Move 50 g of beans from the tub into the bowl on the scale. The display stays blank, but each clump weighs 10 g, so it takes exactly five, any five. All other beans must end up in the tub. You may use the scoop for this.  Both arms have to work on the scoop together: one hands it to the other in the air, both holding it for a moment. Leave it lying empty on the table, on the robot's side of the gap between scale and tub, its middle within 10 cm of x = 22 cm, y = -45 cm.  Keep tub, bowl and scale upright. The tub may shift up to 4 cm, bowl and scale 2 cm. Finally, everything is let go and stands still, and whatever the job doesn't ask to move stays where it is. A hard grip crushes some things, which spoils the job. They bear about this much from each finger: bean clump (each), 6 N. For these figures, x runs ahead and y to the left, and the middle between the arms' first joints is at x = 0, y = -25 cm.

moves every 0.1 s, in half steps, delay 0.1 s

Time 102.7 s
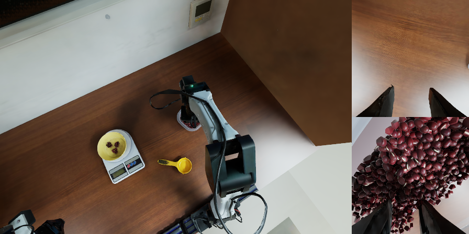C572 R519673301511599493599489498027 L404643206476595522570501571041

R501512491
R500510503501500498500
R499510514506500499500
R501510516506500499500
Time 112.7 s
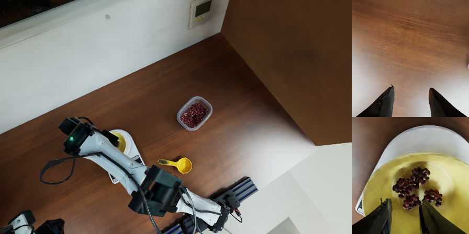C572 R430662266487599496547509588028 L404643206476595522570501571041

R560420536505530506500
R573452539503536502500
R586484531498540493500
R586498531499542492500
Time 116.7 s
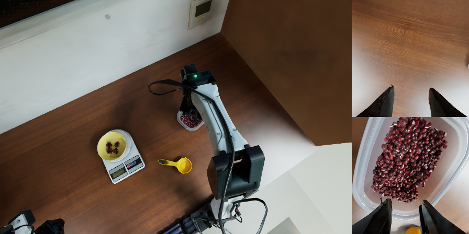C572 R518658303508600496594491469028 L404643206476595522570501571041

R508502506
R505500504
hold
hold
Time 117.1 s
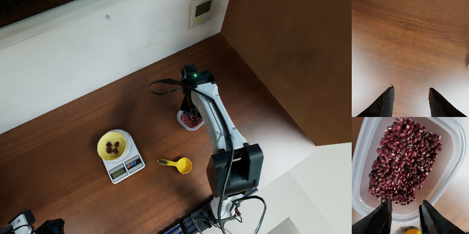C572 R520658304511599496594489467028 L404643206476595522570501571041

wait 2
R501514498
R504528498
R512556494
R517580490494502501500
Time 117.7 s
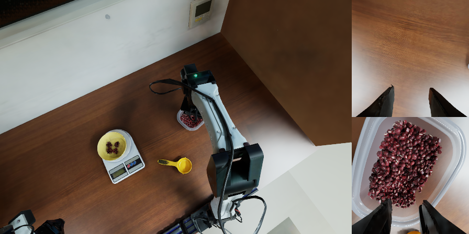C572 R520659304511599497594489467028 L404643206476595522570501571041

R516580485493500500500
R510572483493498500500
R503554482494496501500
R501542486494496501500
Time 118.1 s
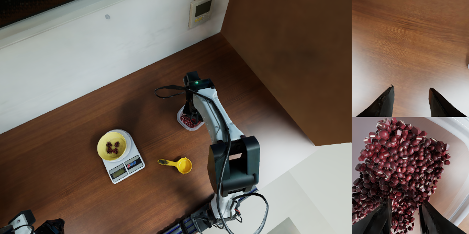C572 R522671304511599497593489464028 L404643206476595522570501571041

R499528487
R499520487
R499516487
R499514487
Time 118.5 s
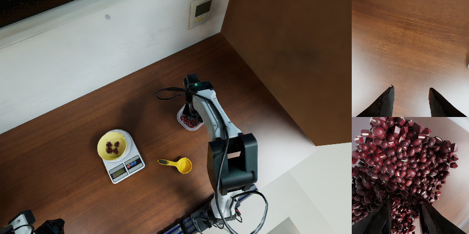C572 R522673304511599496593488464028 L404643206476595522570501571041

R499514487
R500512490
R499508492
R498504496
R500504503503498500500
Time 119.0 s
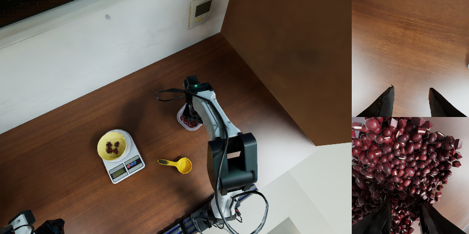C572 R523675303511599495593488466028 L404643206476595522570501571041

R502504507504500498500
R504502508505500496500
R506500509505500496500
R506500509505500496500
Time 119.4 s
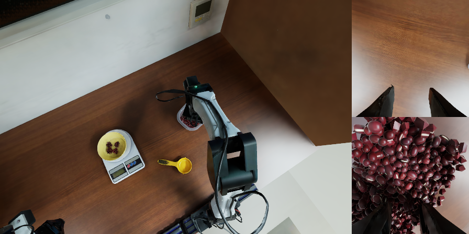C572 R522676304511599496593489466028 L404643206476595522570501571041

R505498506
R505498506504500495491
R505496506504500495491
R505496506502500497495
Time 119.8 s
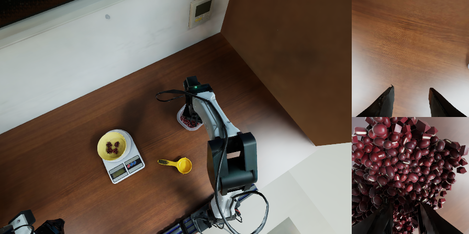C572 R523676304511599497593489466022 L404643206476595522570501571041

R502496504
R499488512506500499500
R495480516509500501500
R489434512506500502500
